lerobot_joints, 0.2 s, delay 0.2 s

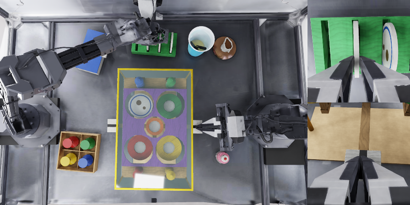R joints 6 -25 74 9 -21 -7, -22 -157 133, -6 88 -47, 100 7 -1, 0. L joints 30 34 -19 14 65 -59, 315 22 91, 27 -3 -96, -9 -100 0, 6. Camera -2 -7 865, 9 1 -100, 0 -100 -1
{"right_j1.pos": 5.7, "right_j2.pos": -25.1, "right_j3.pos": 74.3, "right_j4.pos": 8.6, "right_j5.pos": -21.4, "right_j6.pos": -6.7, "right_grip.pos": 0, "left_j1.pos": 29.7, "left_j2.pos": 34.2, "left_j3.pos": -18.8, "left_j4.pos": 14.5, "left_j5.pos": 65.4, "left_j6.pos": -59.2, "left_grip.pos": 10}

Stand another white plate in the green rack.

{"right_j1.pos": 5.6, "right_j2.pos": -22.5, "right_j3.pos": 74.8, "right_j4.pos": 7.6, "right_j5.pos": -24.2, "right_j6.pos": -5.7, "right_grip.pos": 0, "left_j1.pos": 29.6, "left_j2.pos": 34.3, "left_j3.pos": -18.8, "left_j4.pos": 14.5, "left_j5.pos": 65.5, "left_j6.pos": -59.2, "left_grip.pos": 35}
